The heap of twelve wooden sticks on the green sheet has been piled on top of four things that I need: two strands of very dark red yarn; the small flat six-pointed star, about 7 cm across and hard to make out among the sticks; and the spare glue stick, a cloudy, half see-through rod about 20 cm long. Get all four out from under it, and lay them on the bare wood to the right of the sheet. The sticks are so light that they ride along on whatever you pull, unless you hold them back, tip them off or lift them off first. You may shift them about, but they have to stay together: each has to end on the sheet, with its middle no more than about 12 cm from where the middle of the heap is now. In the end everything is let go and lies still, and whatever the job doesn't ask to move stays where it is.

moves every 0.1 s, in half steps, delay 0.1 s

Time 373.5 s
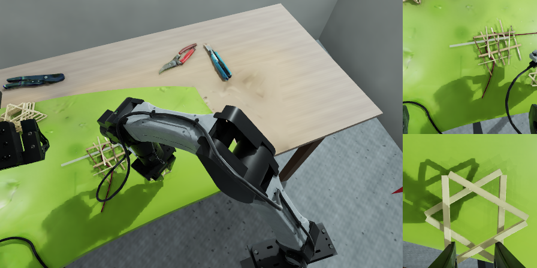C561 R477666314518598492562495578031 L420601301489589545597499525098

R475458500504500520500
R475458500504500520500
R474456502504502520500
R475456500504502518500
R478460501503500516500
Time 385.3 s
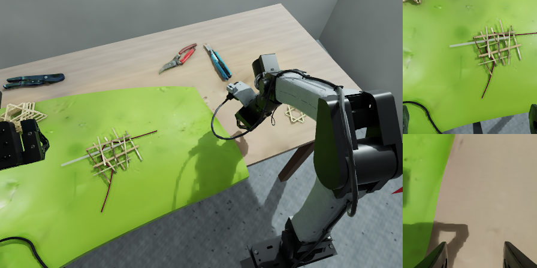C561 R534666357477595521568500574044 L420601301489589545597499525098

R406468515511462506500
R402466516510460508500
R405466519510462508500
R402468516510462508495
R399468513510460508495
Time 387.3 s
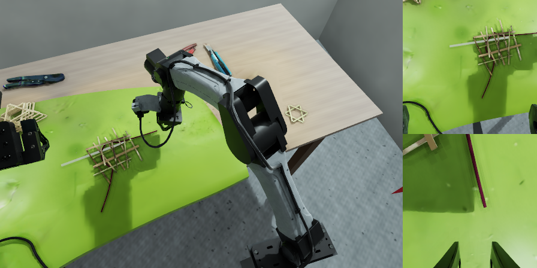C561 R473667353473596493487504599026 L420601301489589545597499525098

R438470503506478513500
R436472502506478515500
R440474497504480514500
R446474497504482512500
R450472498504484512500
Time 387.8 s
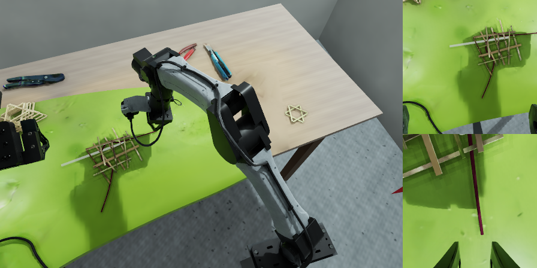C561 R466667353474596490477504597026 L420601301489589545597499525098

R452472499506484513500
R452474499506484515500
R454474498504486514500
R459474497504488512500
R463474496504490512500
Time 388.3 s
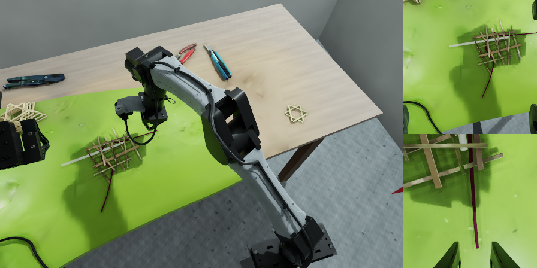C561 R462667353474596488472504596026 L420601301489589545597499525098

R468474496504492512500
R472474497504492512500
R473474498503492511500
R473474498503492511500
R476480496503494509500
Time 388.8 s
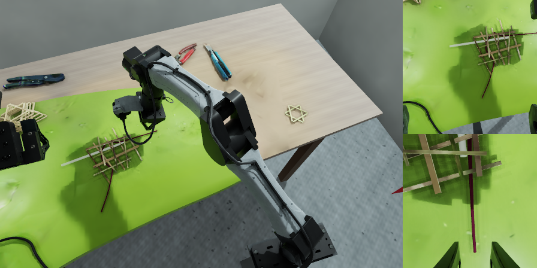C561 R460666353473595488470503595026 L420601301489589545597499525098

R485490495502496507500
R493494496
R500496500
R504496501
R504496501
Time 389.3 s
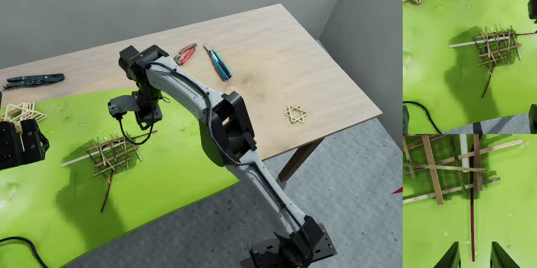C561 R458665352470595488467502594026 L420601301489589545597499525098

R501492503
R503490503
R501486504
R501486503
R501486504
R501488503
R501486504
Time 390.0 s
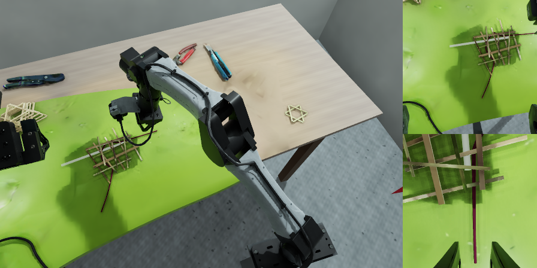C561 R458666352471595487467503594026 L420601301489589545597499525098

R501488503
R499492502
hold
hold
hold
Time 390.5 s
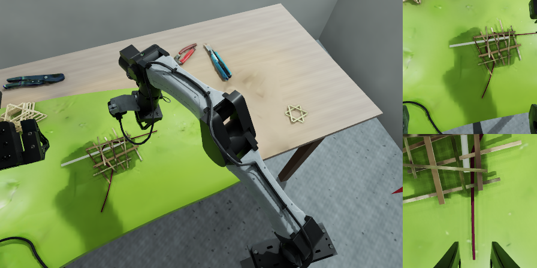C561 R458664352469594488467501594026 L420601301489589545597499525098

R501504503
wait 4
R495524496500502500500
R489542494498504499500
R496548488495506496500
R494542485497506497500
R493538483497504497500
R494530481
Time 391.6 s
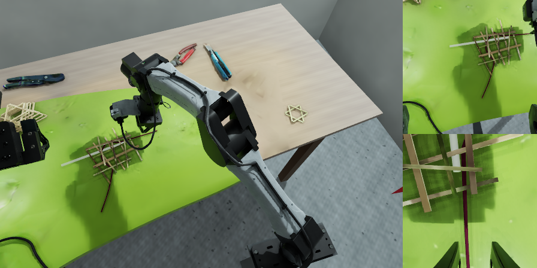C561 R457672353468594489469501595026 L420601301489589545597499525098

R492518487
R496514488499502497500
R497514489
R497518489
R497520491
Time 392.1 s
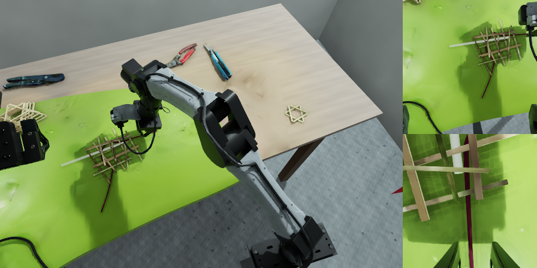C561 R456675352468594489470501596026 L420601301489589545597499525098

R499524489
R499520489
R500516487
R499512489
R499510489
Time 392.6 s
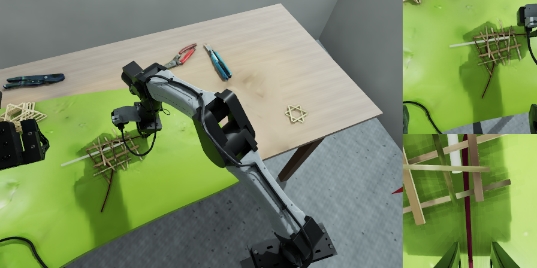C561 R456677352468594489471501596026 L420601301489589545597499525098

R499510489
R499510489
R499510489
R501510492
R502508494
R504510495
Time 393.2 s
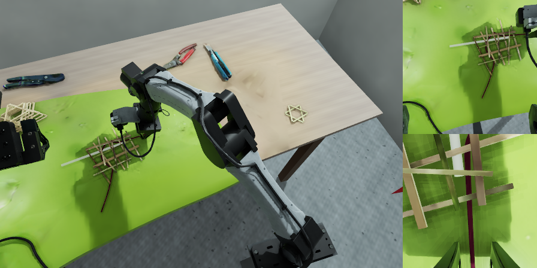C561 R456677351468594489471501596026 L420601301489589545597499525098

R503508497
R503508497
R503508497
R503508497
R503508497
R503508497
R503508497
R503508499
R503508499
R501508498
R501506498
R501506498
R501506498
R500506500
R500506500
R501506498
R500506500
R501506498500500500495
R500506500500500500495
R503506497499500497493
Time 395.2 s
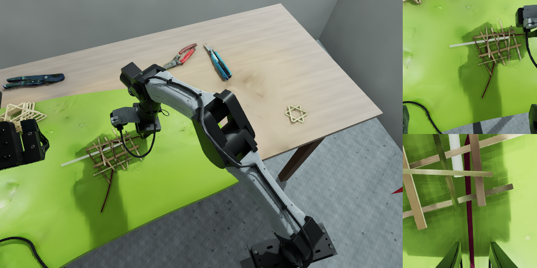C561 R455677352468594490471500596022 L420601301489589545597499525098

R501506496499500497493
R501506496498500499493
R503506499498500499494
R503506499498500499495
R503506499498500499495
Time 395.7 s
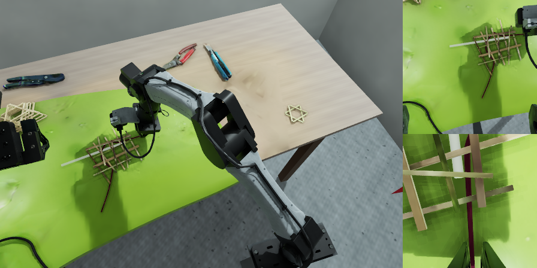C561 R455677351469594490471500596011 L420601301489589545597499525098

R502506501498500499495
R502506501500500500495
R501504503
R504506501
R504506501
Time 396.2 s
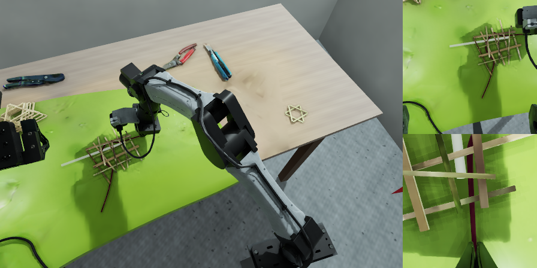C561 R455677351469594490471501596004 L420601301489589545597499525098

R506490502507500485506
R506474500513500473500
R501462511529502470500
R494456523542502476500
R502448532545506477500
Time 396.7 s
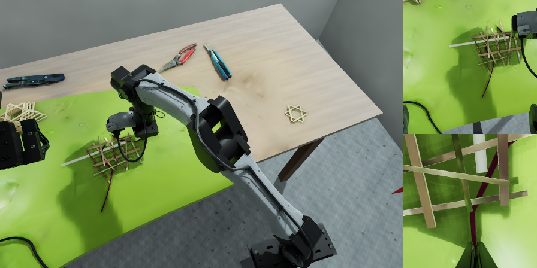C561 R457676348484598493469502595004 L420601301489589545597499525098

R510440535548506476500
R523436539540508480500
R536432544533508483500
R553434549518506489500
R560434554510506495500
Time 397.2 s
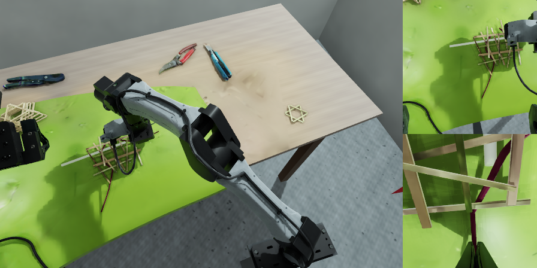C561 R459675347502600510468491594004 L420601301489589545597499525098

R563434559504504501500
R560434562503504505500
R545434555504502508500
R529430545504500514500
R518428542504498520500
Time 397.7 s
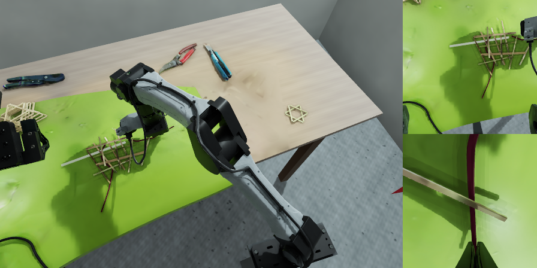C561 R472674351511599504471499596004 L420601301489589545597499525098

R511426537503498522500
R510426533503498524500
R508424528503498524500
R506422525502498526500
R504422527502498526500
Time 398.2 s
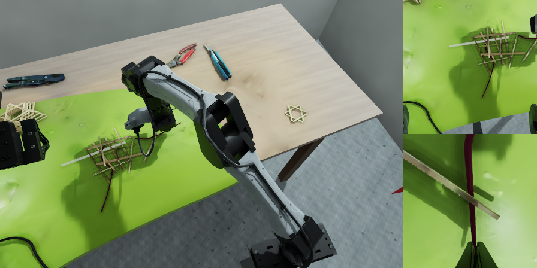C561 R476673354509600500471503596004 L420601301489589545597499525098

R504426527504498525500
R498430525506498521500
R494430523508498520500
R490430524510498520500
R490430524510500520500
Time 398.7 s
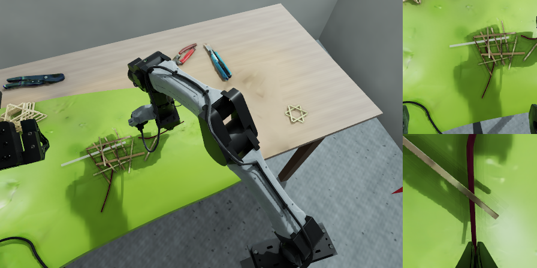C561 R478672354507600496470506595004 L420601301489589545597499525098

R490430524510500520500
R489430526511500518500
R490436524511500516500
R492452518510500514500
R493474508506500508500
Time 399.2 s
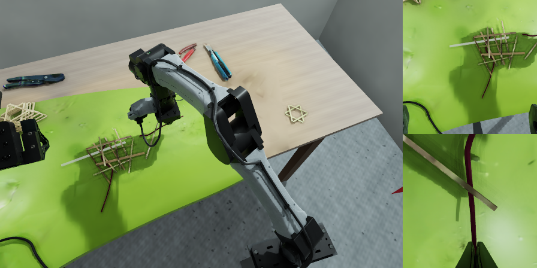C561 R478666357500600499470501595004 L420601301489589545597499525098

R497494501
R501512498
R501514498
R503514499
R503514499
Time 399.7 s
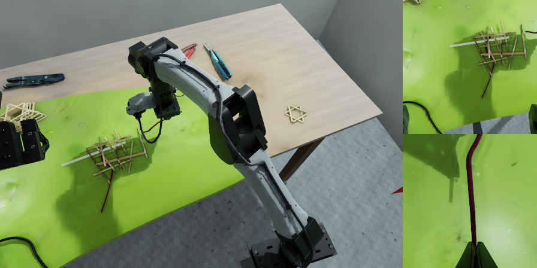C561 R477662357497600501470498595004 L420601301489589545597499525098

R503514499
R503514497
R503512497
R503512499
R502508501
